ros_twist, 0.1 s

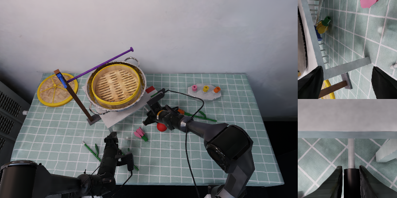R 360 -17 49, 48 38 -79, 62 -79 0, 18. L 208 137 95, 83 2 -56, -56 -3 -83, 59. Camera -17 -15 849, 50 1 -87, 1 -100 0

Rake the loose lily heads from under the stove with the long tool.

right_twist: {linear: {x: 0.004, y: 0.001, z: -0.015}, angular: {x: -0.08, y: 0.09, z: 0.00}}
right_gripper: {position: 0.000}
left_twist: {linear: {x: 0.000, y: 0.000, z: 0.000}, angular: {x: 0.00, y: 0.00, z: 0.00}}
left_gripper: {position: 0.060}
